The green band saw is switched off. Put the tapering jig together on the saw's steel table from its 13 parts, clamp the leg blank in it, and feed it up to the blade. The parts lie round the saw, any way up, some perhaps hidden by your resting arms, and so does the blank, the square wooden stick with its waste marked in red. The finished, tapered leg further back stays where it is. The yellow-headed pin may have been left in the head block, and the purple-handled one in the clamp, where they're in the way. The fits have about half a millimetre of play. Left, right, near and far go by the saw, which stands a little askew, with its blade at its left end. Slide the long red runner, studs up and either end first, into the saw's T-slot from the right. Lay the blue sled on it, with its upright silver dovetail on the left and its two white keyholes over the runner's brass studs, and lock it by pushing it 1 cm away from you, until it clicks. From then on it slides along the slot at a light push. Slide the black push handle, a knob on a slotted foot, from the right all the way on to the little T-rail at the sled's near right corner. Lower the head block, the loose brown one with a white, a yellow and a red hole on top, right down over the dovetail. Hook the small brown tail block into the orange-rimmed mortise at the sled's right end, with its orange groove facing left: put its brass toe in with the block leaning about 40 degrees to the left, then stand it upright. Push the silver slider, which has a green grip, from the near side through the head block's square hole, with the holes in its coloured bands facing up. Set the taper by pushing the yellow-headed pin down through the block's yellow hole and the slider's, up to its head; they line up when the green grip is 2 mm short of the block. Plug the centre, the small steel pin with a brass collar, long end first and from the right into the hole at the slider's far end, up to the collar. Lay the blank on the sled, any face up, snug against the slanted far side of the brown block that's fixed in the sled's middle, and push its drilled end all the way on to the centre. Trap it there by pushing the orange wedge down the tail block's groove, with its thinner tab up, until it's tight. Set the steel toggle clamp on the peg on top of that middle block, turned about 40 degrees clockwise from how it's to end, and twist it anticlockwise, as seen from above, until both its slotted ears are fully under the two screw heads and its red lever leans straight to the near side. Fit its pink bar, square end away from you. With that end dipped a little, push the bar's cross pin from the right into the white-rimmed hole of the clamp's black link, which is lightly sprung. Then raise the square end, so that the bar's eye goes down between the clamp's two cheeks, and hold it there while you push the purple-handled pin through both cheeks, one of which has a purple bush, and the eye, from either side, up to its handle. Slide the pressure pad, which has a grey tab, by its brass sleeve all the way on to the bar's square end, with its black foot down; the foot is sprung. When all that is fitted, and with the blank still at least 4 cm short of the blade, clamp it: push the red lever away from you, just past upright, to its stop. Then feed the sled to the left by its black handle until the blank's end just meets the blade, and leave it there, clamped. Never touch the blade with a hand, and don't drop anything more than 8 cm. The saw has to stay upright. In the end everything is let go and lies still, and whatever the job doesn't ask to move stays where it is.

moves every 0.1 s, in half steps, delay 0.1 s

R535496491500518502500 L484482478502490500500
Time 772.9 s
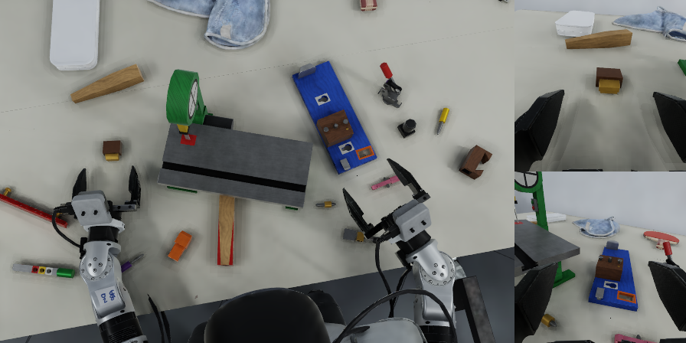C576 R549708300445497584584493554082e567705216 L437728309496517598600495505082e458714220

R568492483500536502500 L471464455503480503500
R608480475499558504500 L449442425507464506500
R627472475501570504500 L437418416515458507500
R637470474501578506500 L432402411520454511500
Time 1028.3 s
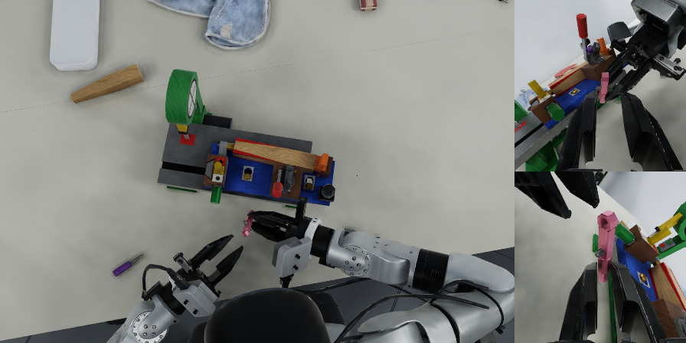C576 R501712284409523534512435575010e582687254 L495708274574497568562544435019e440698205

L494500501
L494500501
L496500501
hold
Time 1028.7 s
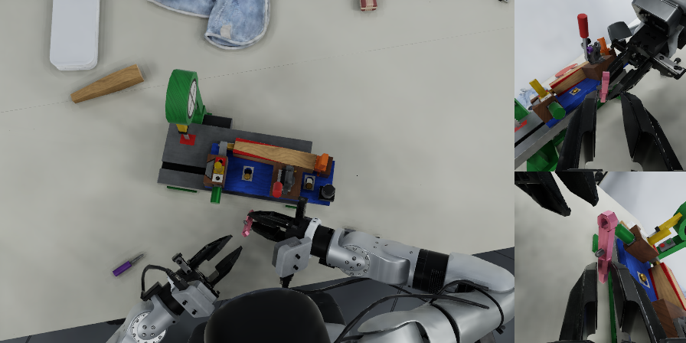C576 R501712284409523534512435575010e582687254 L495707274573497568562544435019e440697205

hold
hold
L469510491491500502500
L439518480483500504500
L405524474472502506500
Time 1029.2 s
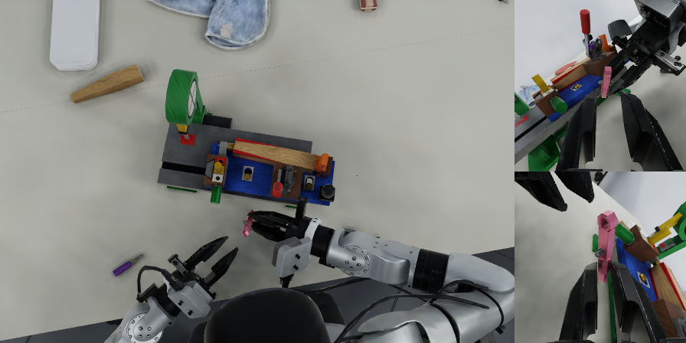C576 R501712284409523534512435575010e582687254 L490710272573503568561541432019e438693204

L387522474466500507500
L374522478461500508500
L371522479462498506500
L369526482461498508500
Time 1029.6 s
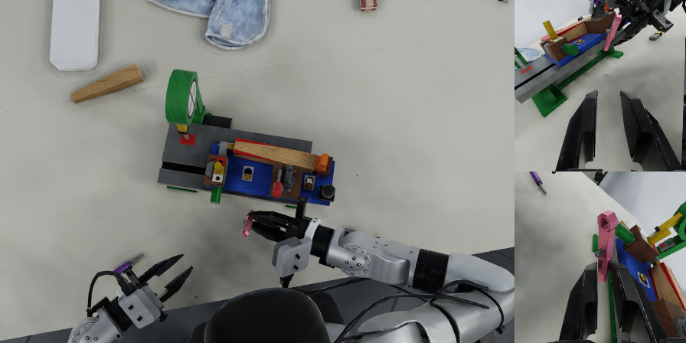C576 R501712284409523534512435575010e582687254 L470716266574523563558526422019e432679204

L365532482459498509500
L371542483457498511505
L376548484455496510505
L410552492459496509500
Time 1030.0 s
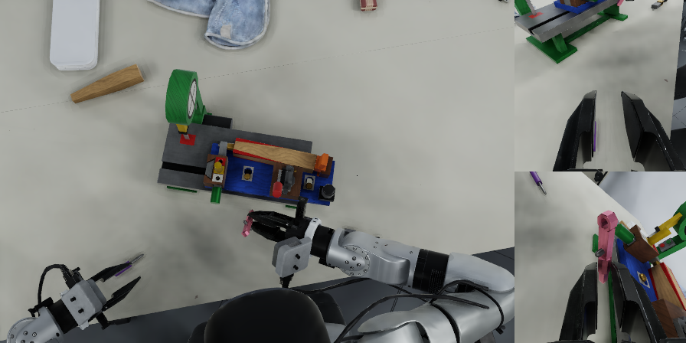C576 R501712284409523534512435575010e582687254 L449722263573541554555510417023e430676208

L437552496465496509500
L468536497478498505500
L481522494487498505500
L489510493493498505500
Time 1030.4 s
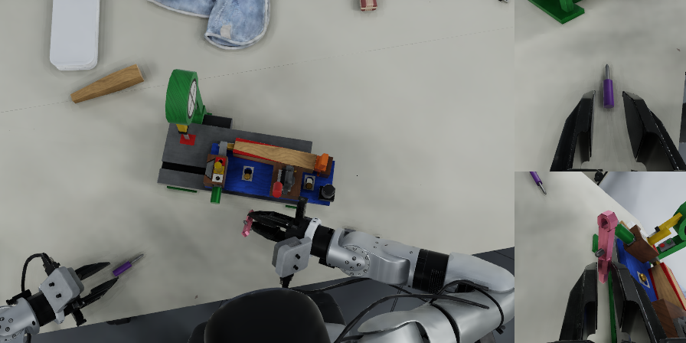C576 R501712284409523534512435575010e582687254 L442728263572549549556499417023e430680211

L491504496
L490504498
L490502500
L492502500
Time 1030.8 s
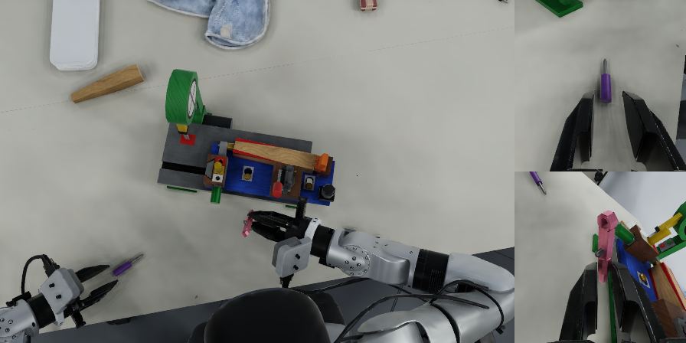C576 R501712284409523534512435575010e582687254 L442728263572551548556499417023e430680211

L494500501
hold
hold
hold
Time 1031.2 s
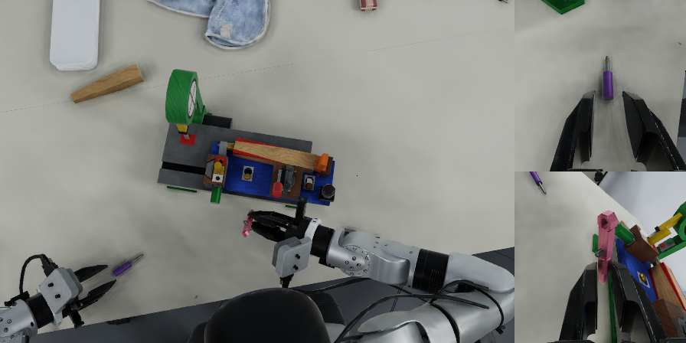C576 R501712284409523534512435575010e582687254 L441728263571552548557499418023e430680211

hold
L509506506
L514514509
L518516510
L519516506
L517514506
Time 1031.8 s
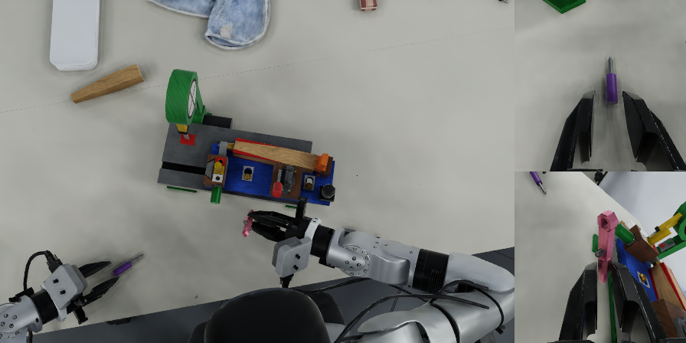C576 R501712284409523534512435575010e582687254 L443730265570552548557500418023e430681212

L515512505
L515510505
L517510506
L517510506
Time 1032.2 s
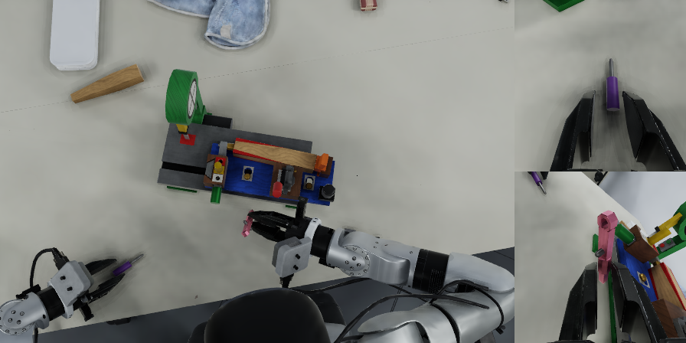C576 R501712284409523534512435575010e582687254 L445732266570553548557500418023e431682212

L514508503499500496476
L508504500498500498476
L506502499498500498490
L504502499498500498490
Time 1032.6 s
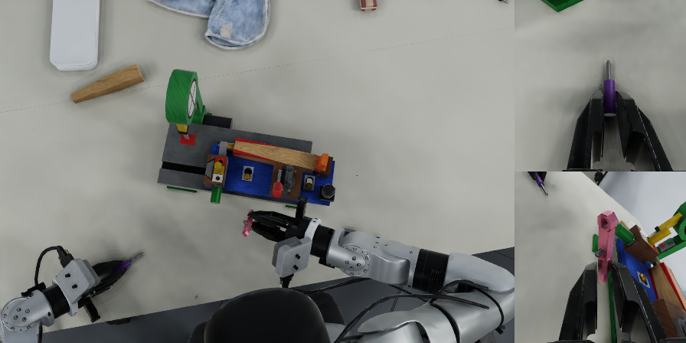C576 R501712284409523534512435575010e582687254 L446732267570552548557499418010e431683212

L504502499500500498490
L504502499
hold
hold
hold
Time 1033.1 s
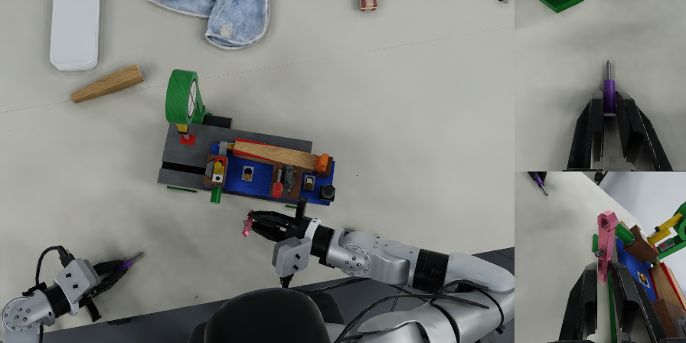C576 R501712284409523534512435575010e582686254 L446732267571552548557499418010e431682212

R506468499507496504490 L500492498
R511436498515490507490 L500484498
R497396493527478514490 L500474500
R478374489537468519490 L498468508
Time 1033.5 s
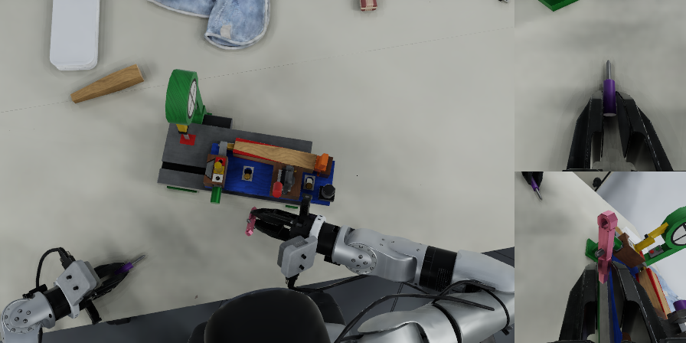C576 R502703284406517531510429570010e583682255 L447731265571552547556497417010e430681212

R468364480547460519490 L516452522511506498490
R469368473550456515490 L535440535515514495490
R478378468555456508490 L556422552524526495490
R485386468561460504490 L570412561530532494490
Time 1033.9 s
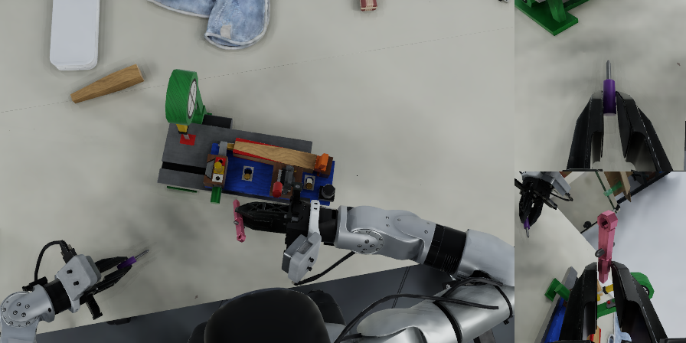C576 R496679278400501506502411546010e582676260 L452722270576547545550502413010e429678214

R495402476565466494490 L576410562533538499490
R500410482566470488490e481474530 L581416559532542503490
R509430506563478473490e478468532 L583422560531544507490
R512442527561488465490 L583430558531544509490
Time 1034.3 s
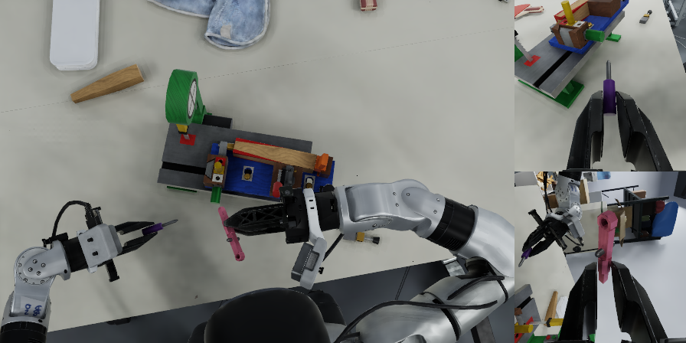C576 R495662272402511485489401504010e579669266 L467706283586538534527522406010e430679223

R524478567538506449490 L588442555529542515490
R534512596514524438490 L591452558530542519490
R550548614487540440490 L592478554530536523490
R558566614475548449490 L589500549528530523490
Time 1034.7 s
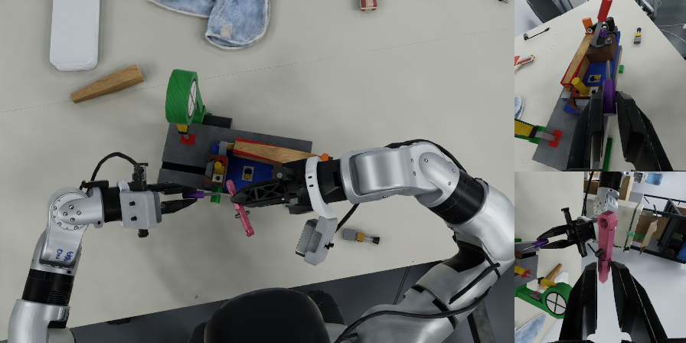C576 R498662284411546496455412488010e575663270 L485697293590540517499541409010e434684238

R569584604468550460490 L568520534521520517490
R571586592471550467490 L550524526516512512490
R573598576474546471490 L524512514511504507490
R572604563479544475490 L510496509510502502490
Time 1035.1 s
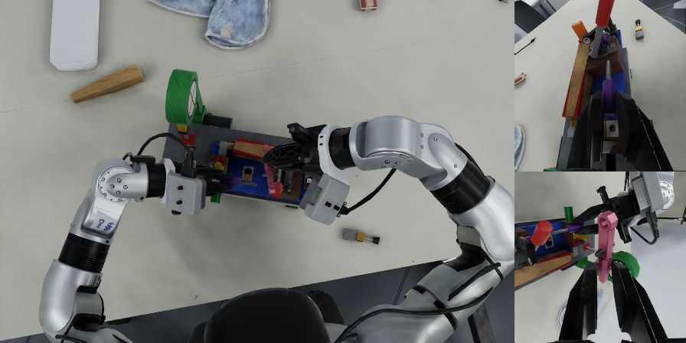C576 R509679299425566507436425518011e576664269 L495702297588547511487546412010e440686248

R561600540487534483490 L503486507508502500490
R548588525494526488490 L503484505508502500490
R530564511501514494490e514520483 L503484505506502499490
R518544504504508499490e511518488 L503482503506502499490
